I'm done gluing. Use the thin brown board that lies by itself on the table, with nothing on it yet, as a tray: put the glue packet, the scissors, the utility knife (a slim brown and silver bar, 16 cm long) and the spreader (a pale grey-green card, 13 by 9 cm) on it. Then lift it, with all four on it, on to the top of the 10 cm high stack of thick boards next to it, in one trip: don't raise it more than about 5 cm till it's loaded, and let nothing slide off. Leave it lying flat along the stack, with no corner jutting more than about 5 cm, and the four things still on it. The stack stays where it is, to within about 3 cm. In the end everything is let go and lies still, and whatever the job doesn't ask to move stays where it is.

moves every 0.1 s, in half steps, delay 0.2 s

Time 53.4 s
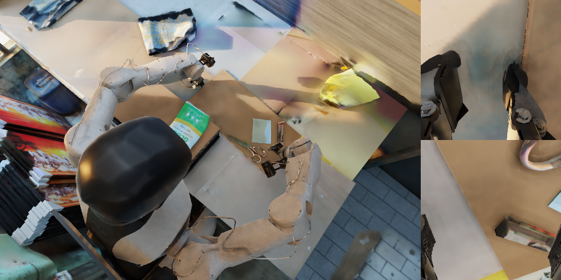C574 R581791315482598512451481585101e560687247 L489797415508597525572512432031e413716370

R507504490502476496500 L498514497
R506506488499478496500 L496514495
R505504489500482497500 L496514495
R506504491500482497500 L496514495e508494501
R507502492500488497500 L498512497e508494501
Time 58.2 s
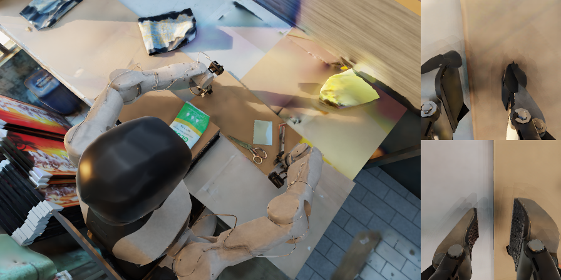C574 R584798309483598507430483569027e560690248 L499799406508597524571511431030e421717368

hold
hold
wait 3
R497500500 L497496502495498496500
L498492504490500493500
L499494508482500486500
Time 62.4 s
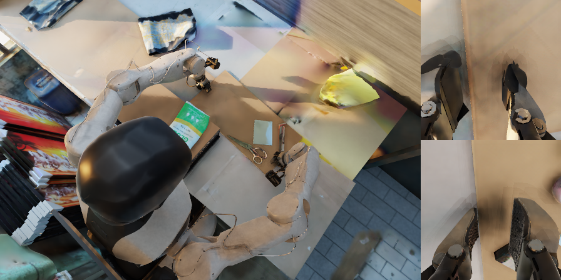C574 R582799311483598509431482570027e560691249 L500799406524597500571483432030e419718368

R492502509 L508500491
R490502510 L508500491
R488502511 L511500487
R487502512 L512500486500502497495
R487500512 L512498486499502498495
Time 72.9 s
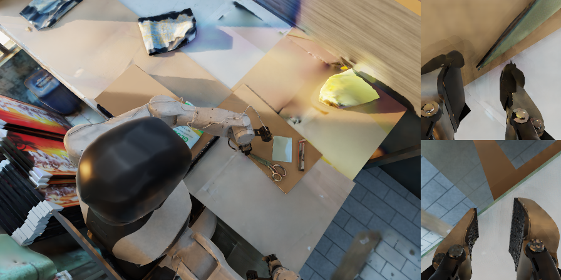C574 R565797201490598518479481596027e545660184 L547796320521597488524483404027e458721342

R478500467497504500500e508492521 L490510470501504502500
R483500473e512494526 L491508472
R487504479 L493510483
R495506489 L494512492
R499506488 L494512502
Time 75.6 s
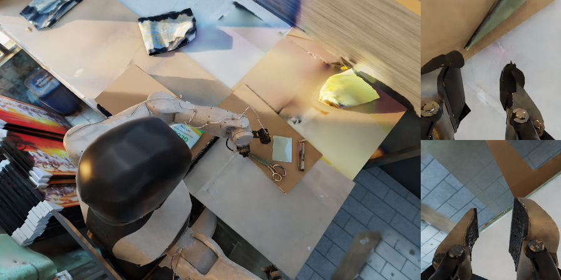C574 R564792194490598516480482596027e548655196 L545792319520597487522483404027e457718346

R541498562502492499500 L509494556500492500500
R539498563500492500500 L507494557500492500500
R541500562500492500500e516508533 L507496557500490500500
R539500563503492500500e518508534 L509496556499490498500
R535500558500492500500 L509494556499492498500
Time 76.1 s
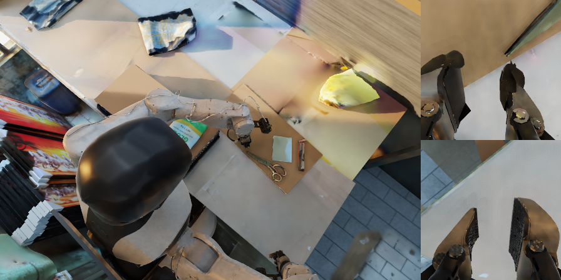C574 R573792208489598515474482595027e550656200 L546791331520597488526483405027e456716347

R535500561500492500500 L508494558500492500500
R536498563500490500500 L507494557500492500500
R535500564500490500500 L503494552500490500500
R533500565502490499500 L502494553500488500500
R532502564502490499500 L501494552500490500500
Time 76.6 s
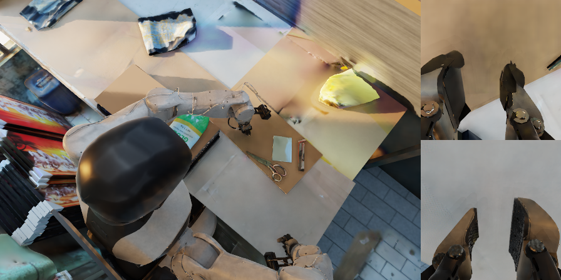C574 R583792223488598514468482593027e554658207 L548791345521597490533483407027e457714347

R529502566500490500500e515516541 L492496550499488498500
R527502567500488500500e516518545 L487496549499486498500
R526502565500488500500 L481498551500484500500
R523504565500488500500 L476500545500484500500
R523504568500486500500 L469500543500484500500
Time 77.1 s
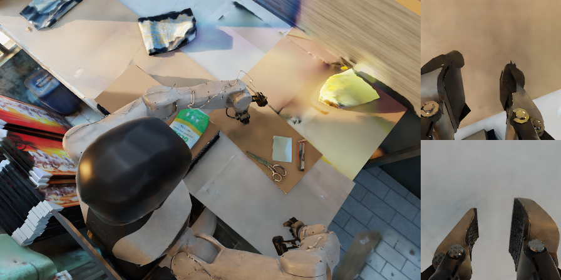C574 R590792240487598514459482590027e558663216 L545790359522597492543483412027e455713349

R520504567500486500500 L467504536499484498500
R521504569500486500500 L465508533499484498500
R521504569501486502500 L462510536498486501500
R520506567501486502500 L463510534498486501500
R520506567500486500500 L462510533497486500500
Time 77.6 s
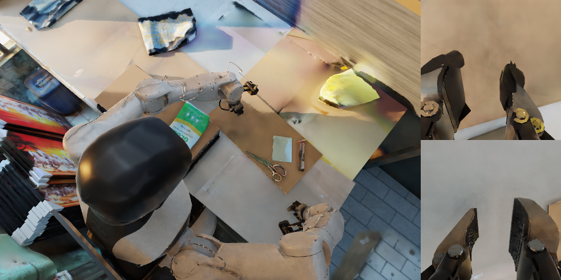C574 R596792257485598512449482584027e560668226 L538790371524597496556483419027e447714357

R519506570500486500500 L459510532497488500500
R518504569500488500500 L460512534500490500500
R518504561500488500500 L469512528500492500500
R515504554500488500500 L474510519498492501500
R513504545500492500500 L479508515497492500500
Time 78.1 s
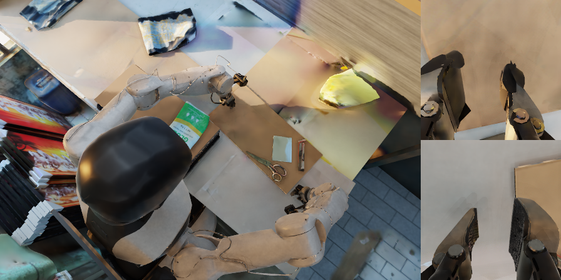C574 R601793273484598510440482578027e561676237 L529792381524597499565483425027e438715362

R509504536500494500500 L483506510
R506504525 L486506508
R505502521500496500500 L489506505498498501500
R503502518 L491506504500496500500
R503502518500496500500 L491506504
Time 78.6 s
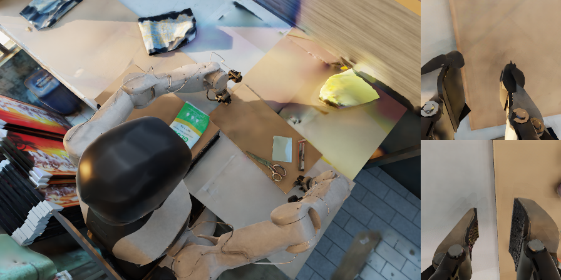C574 R604794283483598509435482574027e561683243 L524792385524597500568483428027e434716364

R502502516 L491506502
R503500515501496502500e503514500 L493504500498498501500
R502500513e503514500 L493504500
R504502512 L494506502
R502502506 L494506499
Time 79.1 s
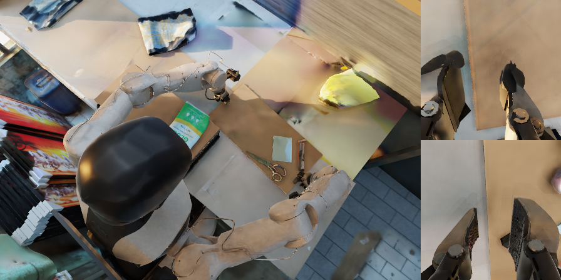C574 R605794287483598508432482572027e561687245 L523793387524597501569483430027e433716364

R498500504 L496504498
L498504497
L499504496
L499504496
L499504496
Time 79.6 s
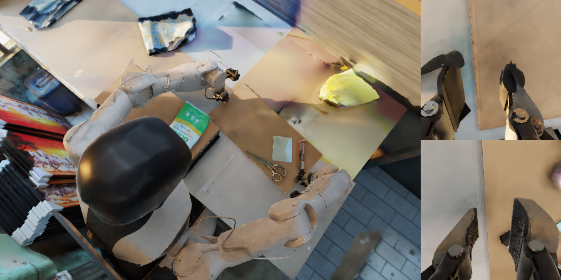C574 R606794288483598509433482572027e561688246 L522793387524597501570483430027e433716364

L499502496
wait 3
R497512502500498500500 L500512497
R496522505 L502524496499498498500
R495526504 L504526495
R497522502 L502520496
R500514503 L503514498
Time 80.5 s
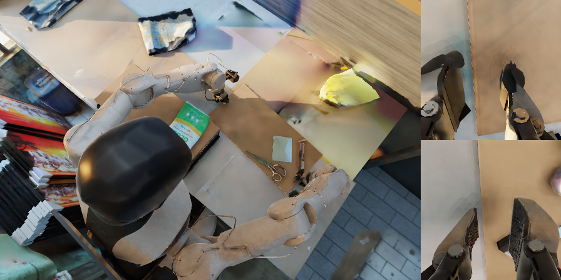C574 R605796288482598508432482571027e561690247 L522796387524597500570482431027e433718364

R500508503 L503510498
R500506503 L505508496
R498504504 L505506496
R496504505 L505504496
R496502505 L506502495
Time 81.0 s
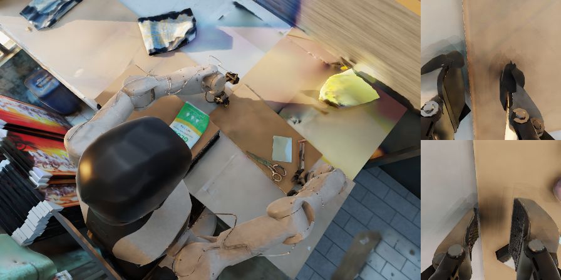C574 R604799289482598508432482571027e560692247 L523799386524597499570482431027e434719363

R495502506 L505502494
R493502508 L507502492
R490502510 L509502488
R488502511 L511502487
R488502514 L512502486
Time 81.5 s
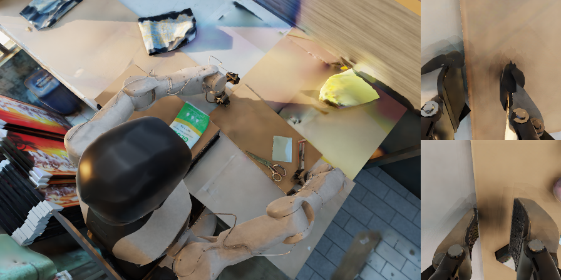C574 R604799289483598508432483571027e560692248 L523799386524597500571482432027e434719362

R486502515 L513502483
R485502516 L513502481
R483502517 L515502479
R483500517 L515500479
R485498516 L513498481
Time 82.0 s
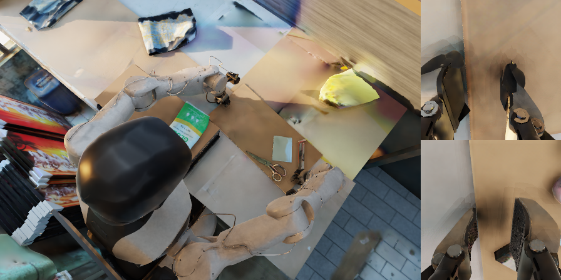C574 R604799289484598507432484572028e560691248 L523799386524597501572483432028e435719362

R485500516 L513498481
R485500516 L513498481
R485500516 L513498481
R485500516 L513498481
R485500516 L513498481
R485500516 L513498481
R485500516 L513498481
R485500516 L513498481
R485500516 L513498481
R485500516 L513498481
R485500516 L513498481
R485500516 L513498481
R485500516 L513498481
R485496516 L513494481
R485492516 L513488481
R487492502504500502500 L521488472499508498500
R490492490506502501500 L529486461499510498500
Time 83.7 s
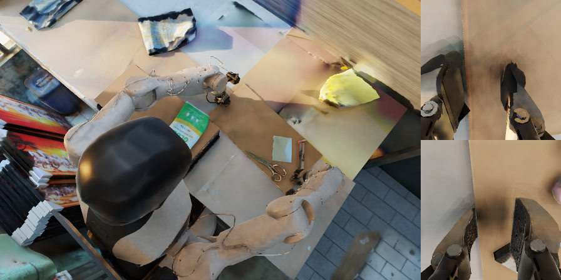C574 R603799289484598507432484572029e560690248 L523799386523597501572484433028e436719362

R491494464503506500500 L544486448498514497500
R490494450503510500500 L553488441498516497500
R489494444504512502500 L558488437498518497500
R487494442505512504500 L557488436498518497500
R489494461504508502500 L547486446498516497500
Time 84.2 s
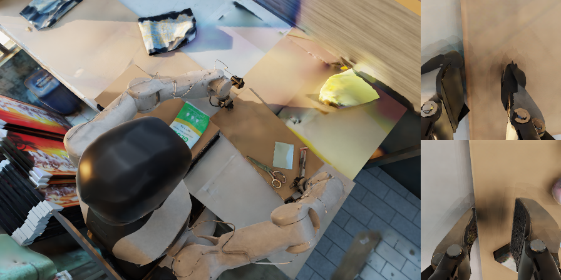C574 R603799279485599507436485576029e561683242 L528799380522597500568484428029e440719360

R486494461504508502500 L547488446498516497500
R481494454506510501500 L550488443498516497500
R482496456504510502500 L547488443498516497500
R479494458504512502500e501480447 L544488445498516497500
R476494453506512501500e499478438 L546486441498518497500
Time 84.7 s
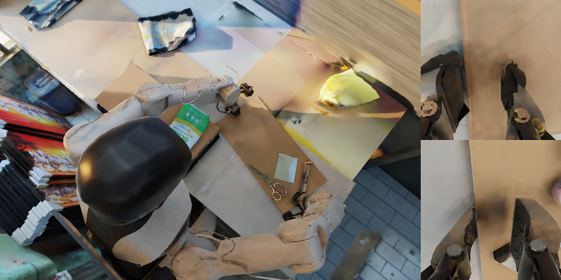C574 R600799263486599509444485581029e562677231 L536799371522597497560484422029e448718354

R475494459505512504500 L543488444498518497500
R472494461505512504500 L543488446498518497500
R473494463506512501500 L540488446498516497500
R475496469504510502500 L537488448498514497500
R479494481506508501500 L532488456498514497500
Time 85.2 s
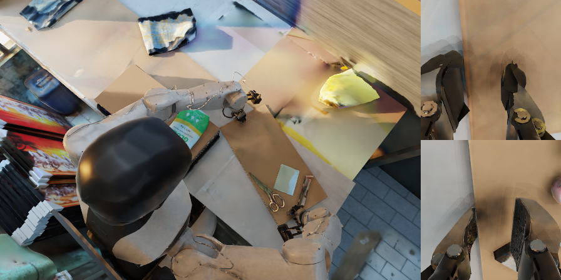C574 R596799248487599510453485587029e562672219 L543799362522597494551484416029e456717348

R481494487506506501500 L529488459499512498500
R479494488506506501500 L528488460499512498500
R487496499 L522488466498510497500
R490496503504502502500 L521488467498508497500
R490496503504502502500 L521488467498508497500
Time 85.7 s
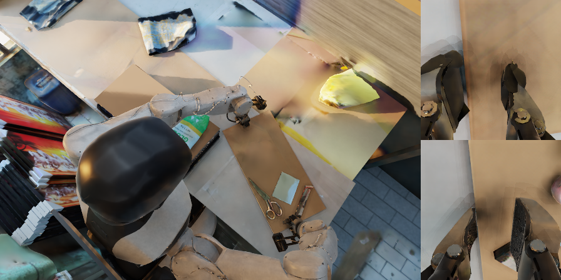C574 R591799240488599511459484590029e560669213 L547799357521598493545484412029e461716342

R487496499506504501500 L522488466498508497500
R490496507 L520488470498508497500
R494500512 L518492474498506497500
R496504515 L516498478498506497500
R495506516 L515500477498506497500
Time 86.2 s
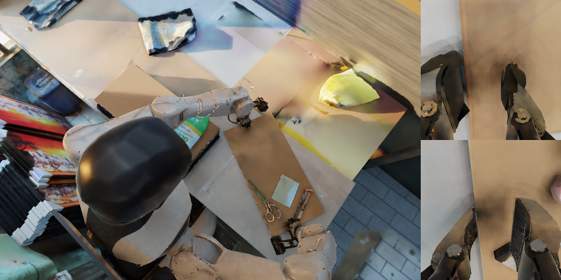C574 R590799237488599512462484591029e560668211 L548799355521598493543484411029e463715339

R496504518 L513502478
R496502518 L512500476
R496498518 L511498477
R496498518 L509498476
R496500518 L509498476
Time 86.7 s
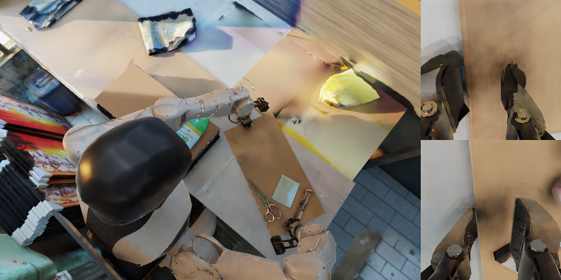C574 R590799237488599512462484591029e560669211 L549799355521597493542484411029e464714337

R496500518 L509498476
R496500518 L509498476
R496500518 L509498476
R496500518 L509498476
R496500518 L509498476
R496500518 L509498476
R496500518 L509498476
R496500518 L509498476
R496500518 L509498476
R496500518 L509498476
R496500518 L509498476
R496496518 L509492476
R496492518 L509488476
R486492501 L510488463498506497500
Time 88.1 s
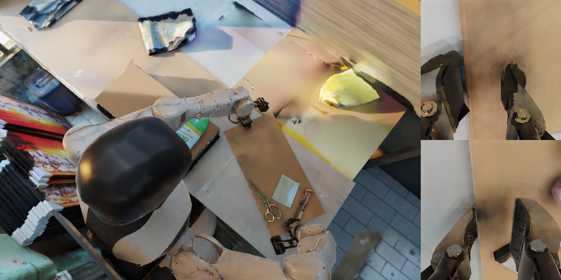C574 R590799237488599512462484591029e560668211 L549799355521597493543484411029e464715338

R478492484503504500500 L512488449498508497500
R467494465504506502500 L509492431496512498500
R462494456506508501500 L509494424496514498500
R468496466506506501500 L507496432496514498500
R467496469506506501500 L506496434496512498500
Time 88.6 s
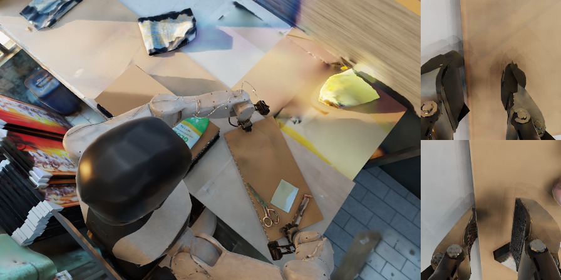C574 R587798231488599512464485592029e559666208 L549798351521597493541484410029e461716342

R463496463506506501500 L502496429497512500500
R461498464504506502500 L503496430496512498500
R462498466506506501500 L502496429496512498500
R459498461506508501500 L500496426496512498500
R461498464504506502500e494488502 L501496430496512498500
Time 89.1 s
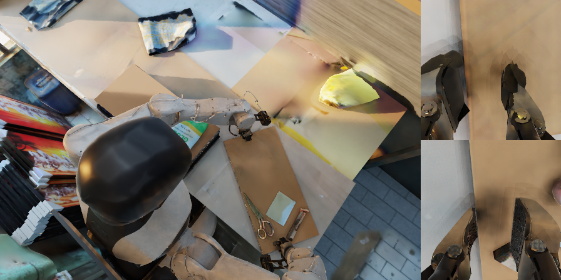C574 R578798216490599512470485594029e555662202 L549798338521597491534484407029e459718343

R461496467506506501500e495490506 L498496430497512500500
R457498462506506501500 L497496425497512500500
R458500464504506502500 L497496428496512498500
R463498470504506502500 L496496431496512498500
R465498476504506502500 L494494435496512498500
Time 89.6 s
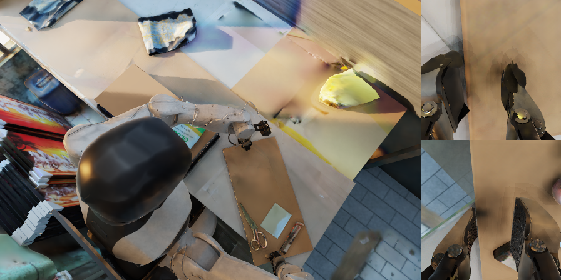C574 R569798203491599514476485596029e553659201 L548798327520597490529484406029e458719343

R467500479504504502500 L495494439497510500500
R476500491506502501500 L498496450497508500500
R478500494506504501500e503502508 L498496454496508498500
R479500495506504501500e504504509 L498496454496508498500
R480500497 L498496457497508500500
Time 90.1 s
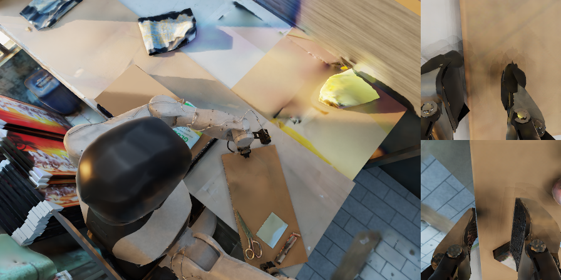C574 R563798194491599514480485597029e553659200 L546798319520597489525484404029e458720343

R484500502 L498496460497508500500
R488500504 L500494463496506498500
R490504510 L501500467496506498500
R492510516506502501500 L500506473497506500500
R493510518506500501500 L501506474497506500500
